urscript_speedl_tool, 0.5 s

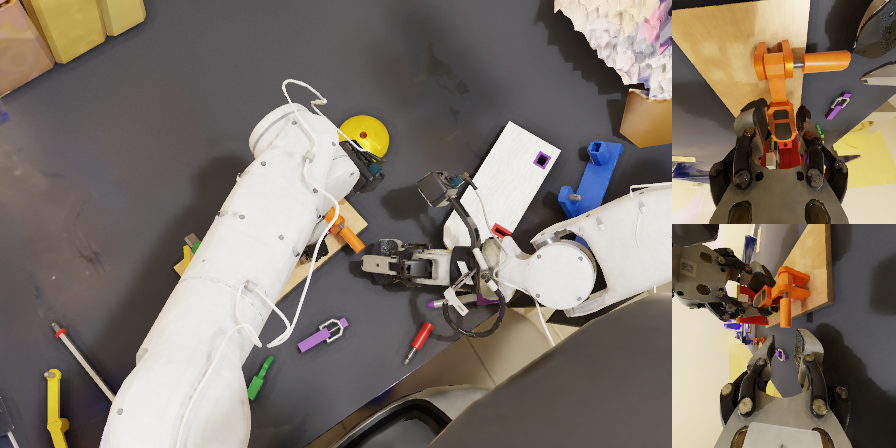R 47 953 210, -93 35 15, 38 87 32, 27. L -51 945 233, -6 99 -11, 61 -5 -79, 36. Camera 1001, 0 96 27, 100 0 0

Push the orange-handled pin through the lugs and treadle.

speedl(in_tool([0.000, 0.002, -0.001, -0.19, 0.18, 0.00]), a=5) # right
rq_move(255) # right
speedl(in_tool([0.000, 0.000, 0.000, 0.00, 0.00, 0.00]), a=5) # left
rq_move(255) # left
